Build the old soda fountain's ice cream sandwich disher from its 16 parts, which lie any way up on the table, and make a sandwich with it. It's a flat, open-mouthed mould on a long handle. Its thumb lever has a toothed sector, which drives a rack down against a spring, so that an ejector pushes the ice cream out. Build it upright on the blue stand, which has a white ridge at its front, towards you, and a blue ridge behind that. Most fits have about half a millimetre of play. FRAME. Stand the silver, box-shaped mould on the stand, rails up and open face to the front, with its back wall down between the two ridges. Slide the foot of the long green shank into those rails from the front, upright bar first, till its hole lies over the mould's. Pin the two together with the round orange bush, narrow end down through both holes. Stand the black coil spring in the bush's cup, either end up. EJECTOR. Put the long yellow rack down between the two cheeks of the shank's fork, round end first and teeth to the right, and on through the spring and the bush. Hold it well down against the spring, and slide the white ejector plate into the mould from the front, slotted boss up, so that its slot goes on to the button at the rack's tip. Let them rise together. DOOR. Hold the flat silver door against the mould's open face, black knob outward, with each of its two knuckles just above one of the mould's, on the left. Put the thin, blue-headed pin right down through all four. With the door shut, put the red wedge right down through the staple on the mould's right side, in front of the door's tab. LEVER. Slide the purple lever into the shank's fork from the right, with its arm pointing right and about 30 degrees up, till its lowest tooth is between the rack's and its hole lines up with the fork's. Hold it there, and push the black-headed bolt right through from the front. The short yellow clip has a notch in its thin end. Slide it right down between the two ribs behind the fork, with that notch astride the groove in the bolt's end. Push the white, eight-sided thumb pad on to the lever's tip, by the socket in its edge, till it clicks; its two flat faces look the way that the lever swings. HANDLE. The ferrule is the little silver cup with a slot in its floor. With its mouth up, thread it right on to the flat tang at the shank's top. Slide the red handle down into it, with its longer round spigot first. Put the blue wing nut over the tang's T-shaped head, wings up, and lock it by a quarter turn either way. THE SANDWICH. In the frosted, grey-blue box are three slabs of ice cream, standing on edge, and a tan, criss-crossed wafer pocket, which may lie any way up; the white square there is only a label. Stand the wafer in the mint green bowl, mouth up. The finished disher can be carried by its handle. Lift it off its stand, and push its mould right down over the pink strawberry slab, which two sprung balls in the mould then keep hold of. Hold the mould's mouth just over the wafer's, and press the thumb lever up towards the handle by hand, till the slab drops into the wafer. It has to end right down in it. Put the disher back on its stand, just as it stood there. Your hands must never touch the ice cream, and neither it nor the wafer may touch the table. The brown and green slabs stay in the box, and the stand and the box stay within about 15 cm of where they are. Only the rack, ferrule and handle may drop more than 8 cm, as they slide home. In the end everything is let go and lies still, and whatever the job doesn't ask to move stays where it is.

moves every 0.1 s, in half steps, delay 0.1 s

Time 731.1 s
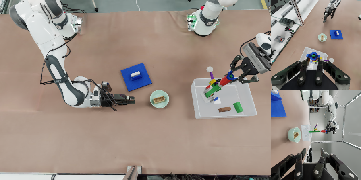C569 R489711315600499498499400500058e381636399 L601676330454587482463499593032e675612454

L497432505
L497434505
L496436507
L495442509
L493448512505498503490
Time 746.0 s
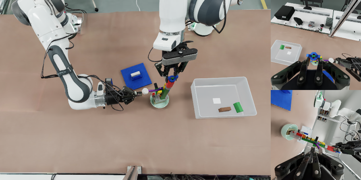C569 R498700320599505513500407537000e385633402 L531666324509588453403496475032e597590450

L496508500
L497508498
L495506497
L495506497
L495504497
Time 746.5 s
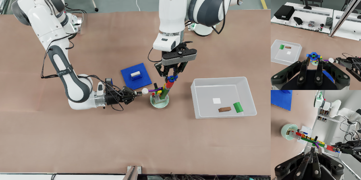C569 R498700320599505513500407537000e385633402 L530667325508588453403496475032e597590450

L495504497
L495502497
L495502497
L495502497
L498502496
L498502496
L498502496
L498502496
L498502496
L498502496
L499502495
L499502495
L499502495
L500502496
L500502496
L501502494
L501502494
L503502495
L503502495
L503502495
L503502495
L503502495
L503502495
L503500495
L503500495
L500498496
L500498496
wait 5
L499498497
L497498498
L497498498
L497498498
L497498498
L497496498
L497496498
L497496498
L497498498
L497498498
hold
hold
hold
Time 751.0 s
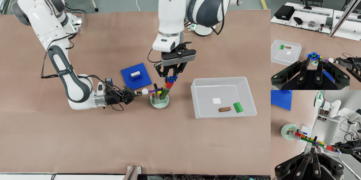C569 R498700320599505513500407537000e385633402 L530668324509588453403497475032e597591449

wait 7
L501500503
L500500504
L500500504
L500500504
L500500504
L500500504
L500500504
L500500504
L500500504
L500500504
L500500504
L502500504
hold
hold
hold
hold
R502496501
R503492502
R507484504
R510474506
R515464506
R517458507
R519456507
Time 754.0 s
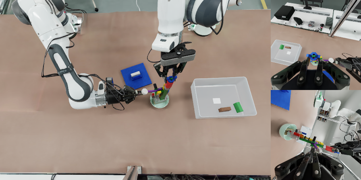C569 R500697321599505514499408538000e385632403 L530668324509588453403497475032e596591449

R518458506
R516464505
R514468504
R511474502
R509478501
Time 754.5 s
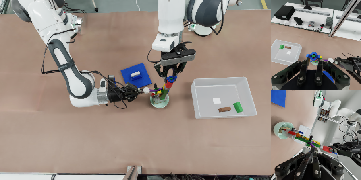C569 R503692322599506514500408540000e386630404 L530667324509588453403497475032e596591449

R506482501
R504482500
R504484500
R504484500
R504484500
R504484500
R504484500
R504484500
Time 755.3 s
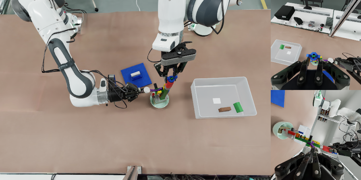C569 R503692322599506514500408538000e386630404 L530667324509588453403497475032e597591449

R504486500
R503490499
R500494500
hold
hold
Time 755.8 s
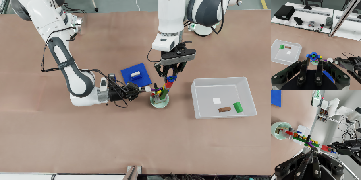C569 R504690322599505514500407537000e386629405 L530667324509588453403497475032e597591449

hold
hold
hold
hold
hold
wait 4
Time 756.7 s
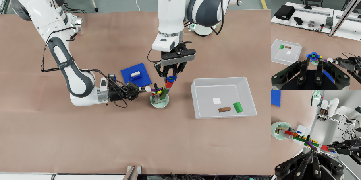C569 R504690322599505513500407537000e386629405 L530668324509588453403497475032e597591449

hold
R502498501
R506496501
R515488502
R524482503
R535476504
R544472505
R547472502
R548474501
R543480498
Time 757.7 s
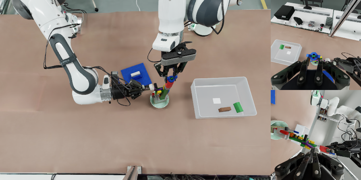C569 R509686324599505513500407538000e388628406 L530667324509588453403496475031e597590449

R539486497
R531490495
R523496493
R518498490
R515500490
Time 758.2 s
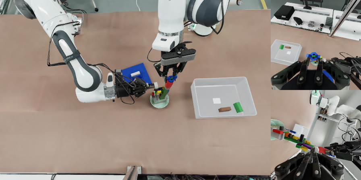C569 R513684325599506513500407538000e390628407 L530667324509588453403496475031e597590450

R513500489
R513502489
R513502489
R513502489
R513502489
R513502489
R512502491
R511504493
R508504495
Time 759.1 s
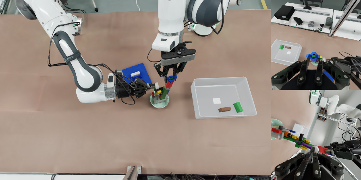C569 R514683324599505513500407537000e390629407 L530668324509588453403497475031e597590450

R504504498
R503502499
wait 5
R498504499
R492506498
R482510499
R472512497
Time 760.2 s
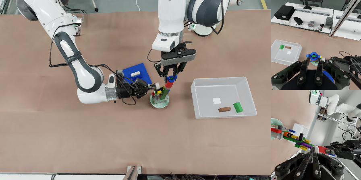C569 R515684324599505513500407537000e390630406 L530668324509588453403497475032e597590450

R463516497
R453520498
R450524503
R447526508
R449526512496496500500
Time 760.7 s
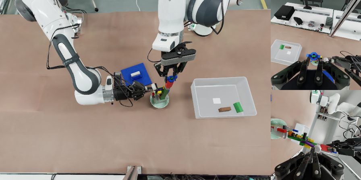C569 R510687321599506511501406535000e389630405 L530668324509588453403497475032e597590450

R450528514494496499500
R451528516494494499500
R453530517494494499500
R456530516494494499500
R459532515495494497500
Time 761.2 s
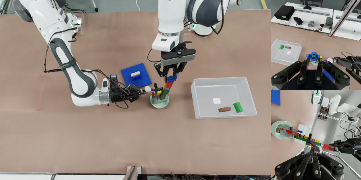C569 R505693320599506511502406535000e387631404 L530668324509588453403497475032e597590450

R460532516495494497500
R461532514495494497500
R464526514495494497500
R465522512494494499500
R470514512492496498500
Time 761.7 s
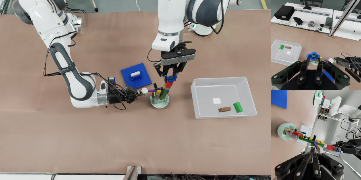C569 R501699320599506511502406535000e386632403 L530667324509588453403497475032e597590450

R472510512492496498500
R476504514494494499500
R477502515495494497500
R477502515495494497500
R477502515495494497500
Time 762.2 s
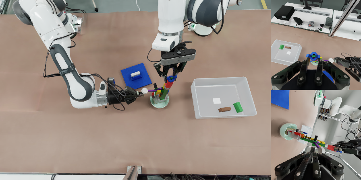C569 R501700320599506511502406535000e386633402 L530667324509588453403497475032e597590450

R476502514495496497500
R477502512494496499500
R477500512494496499500
R479500513494496499500
R479500513494496499500
R479500513494496499500
R479500513494496499500
R479500513494496499500
R479500513497496498500
R482498510
R488496509
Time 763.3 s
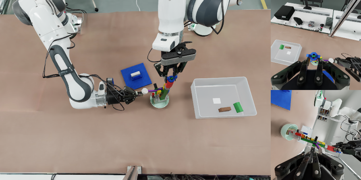C569 R499700320599505512500407537000e385633402 L530667324509588453403497475031e597590449

R495494509
R497494510
R497494510
R498494508
R498494508
R498494508
R498494508
R498494508
R498494508
R498496508
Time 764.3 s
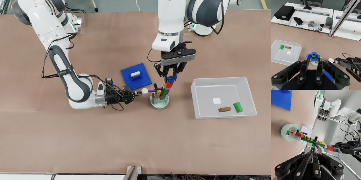C569 R498700321599505513500407537000e385633402 L530667324509588453403497475031e597590449

R499500506
R500502504
R499504502
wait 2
L498498499
L497494501
L497490501
L497484501
L498478499
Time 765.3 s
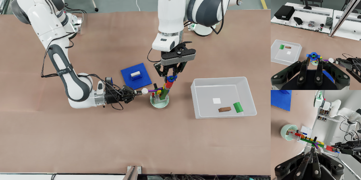C569 R498700321599505513500407537000e385632403 L530667324509588453403497475031e597590449

L498474499500498500490
L497474501
L497474501
L496476502
L496480502
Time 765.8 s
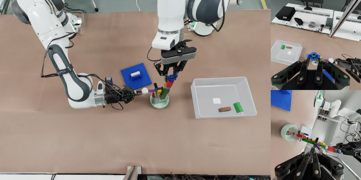C569 R498700321599505513500407537000e385632403 L530664324510588453403497474031e597590450

L496484502
L498486503
L498488503
L498490503
L498490503
L498490503
L498490503
L498492503
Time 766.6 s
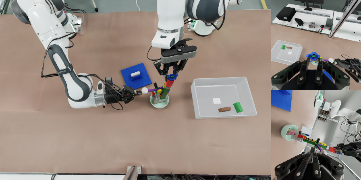C569 R498700322599505513500407537000e385632403 L530663324510588453403497474031e597590450

L498494503
L500498504
L500500504
L500500504
L500500504
L500500504
L500500504
L500500504
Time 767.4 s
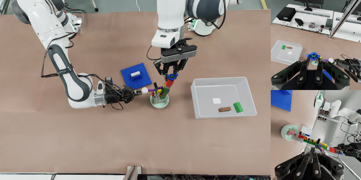C569 R498700322599505513500407537000e385632403 L530662324510588453404497474031e597590450

L500500504
L500500504
hold
R498506503
R495510509
R485528521500500500514
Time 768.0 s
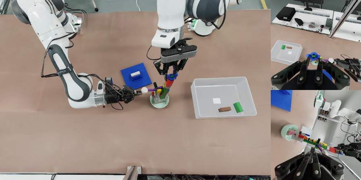C569 R498700322599505513500407537000e385632402 L529662324510588453403497474031e597590450

R476544532500500500508
R463564550505500503520 L501494503
R452576562513500505508 L501490503
R444582571525500508521 L497476512
R439584576533500510509 L492464521
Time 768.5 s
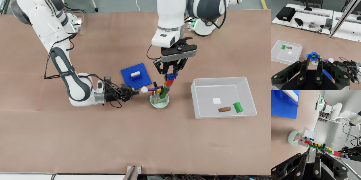C569 R493714329599508514503405532021e384632402 L529661325509588453403497474031e598590450

R444570571537498512509 L474452548
R450558566537498512500 L458444571
R461538551532498512500 L432448597498496499490
R469524540527498509500 L415456610497492498490
R477512531519498507500 L401468609493490496490
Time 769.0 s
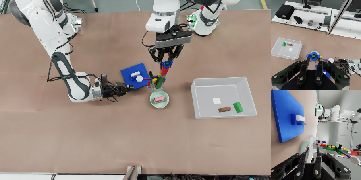C569 R485728340598512518510401514030e383632402 L520653340507590457403496476031e600589454

R482504522516500505500 L393480599491488495490
R485496517512500503500 L397494581490484494490
R487492513511500502500 L401506565491482492490
R489490510509500501500 L410518547489482491490
R490488508506500501500 L414528535489482491490
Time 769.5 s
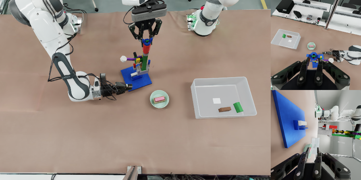C569 R484730342597513519512401509030e383632402 L501651364510591459404497471031e596589457

R491488507506500501500 L429534523491484492490
R491488507 L441536517491486492490
R491488507 L460536504492488493490
R493486508 L474534494493488496490
R493486508 L486528485493490496490
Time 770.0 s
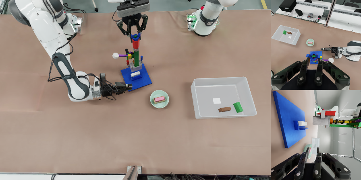C569 R483730342597513519512401509030e383632402 L491657371514590458405499468031e588592458

R494488506 L491522481492490498490
R494488506 L493518480492492498490
R494490506 L493516480494492499490
R494490506 L493514480494494499490
R494490506 L493514480494494499490
